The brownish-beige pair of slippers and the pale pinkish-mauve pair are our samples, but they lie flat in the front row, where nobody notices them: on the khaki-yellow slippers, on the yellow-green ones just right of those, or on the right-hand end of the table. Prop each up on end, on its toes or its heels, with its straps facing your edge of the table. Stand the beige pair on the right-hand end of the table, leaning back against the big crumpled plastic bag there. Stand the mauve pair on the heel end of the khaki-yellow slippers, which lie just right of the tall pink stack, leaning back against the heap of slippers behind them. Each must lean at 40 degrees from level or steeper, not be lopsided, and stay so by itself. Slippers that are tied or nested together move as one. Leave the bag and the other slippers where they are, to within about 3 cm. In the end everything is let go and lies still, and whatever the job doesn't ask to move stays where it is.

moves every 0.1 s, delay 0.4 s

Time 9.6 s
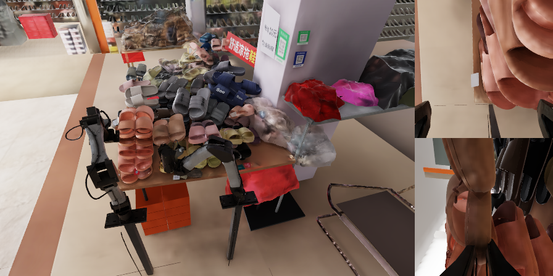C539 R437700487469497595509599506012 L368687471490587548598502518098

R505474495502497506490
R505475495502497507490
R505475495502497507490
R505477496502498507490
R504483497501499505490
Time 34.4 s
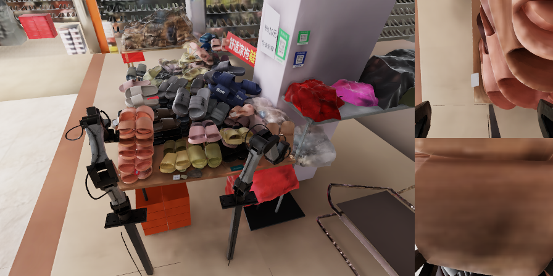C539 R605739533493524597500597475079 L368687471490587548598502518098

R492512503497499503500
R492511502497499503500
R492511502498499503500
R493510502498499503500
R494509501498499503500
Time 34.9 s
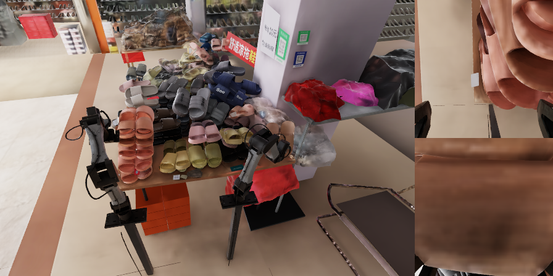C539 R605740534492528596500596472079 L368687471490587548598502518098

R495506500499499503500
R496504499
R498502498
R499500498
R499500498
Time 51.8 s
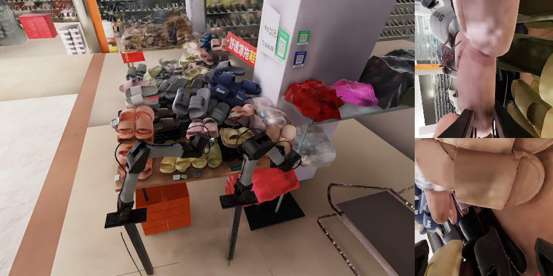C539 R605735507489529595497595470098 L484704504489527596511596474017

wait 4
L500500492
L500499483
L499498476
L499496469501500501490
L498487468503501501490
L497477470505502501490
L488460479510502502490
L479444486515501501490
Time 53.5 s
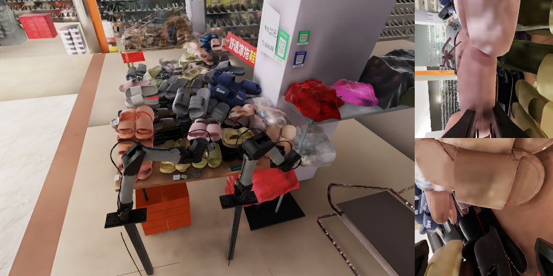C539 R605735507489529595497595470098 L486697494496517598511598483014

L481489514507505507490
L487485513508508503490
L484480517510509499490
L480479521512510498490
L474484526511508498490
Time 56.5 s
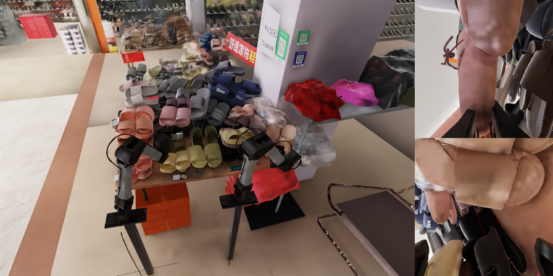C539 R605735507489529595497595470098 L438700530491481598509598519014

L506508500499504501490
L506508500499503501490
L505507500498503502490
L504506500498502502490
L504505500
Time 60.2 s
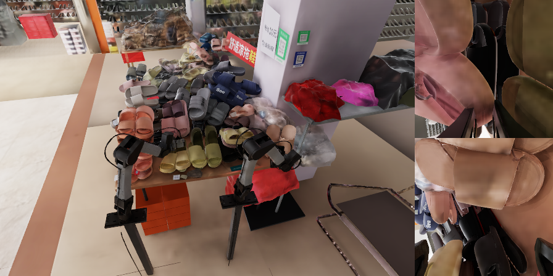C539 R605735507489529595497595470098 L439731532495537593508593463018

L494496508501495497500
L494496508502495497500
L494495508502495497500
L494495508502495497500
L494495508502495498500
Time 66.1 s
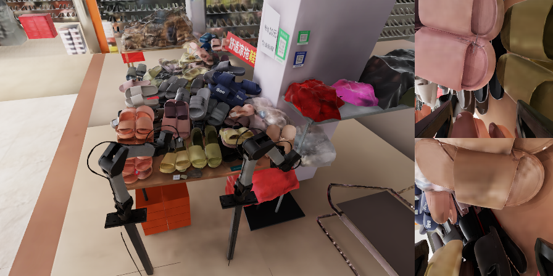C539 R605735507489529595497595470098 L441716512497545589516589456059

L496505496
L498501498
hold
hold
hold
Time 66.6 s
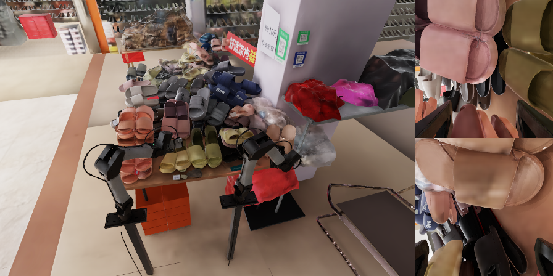C539 R605735507489529595497595470098 L440715509495544590515589457059

hold
hold
hold
hold
hold
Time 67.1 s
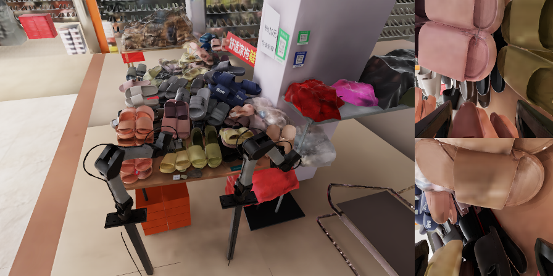C539 R605735507489529595497595470098 L439716509493545589515589457059

hold
hold
hold
hold
hold
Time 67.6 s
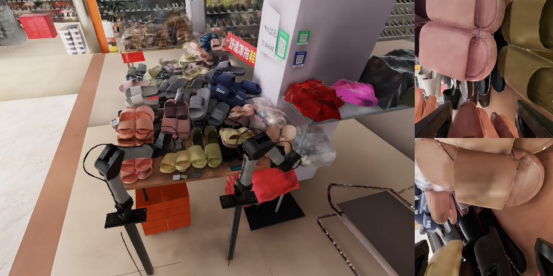C539 R605735507489529595497595470098 L439716508494544589515589457059

done
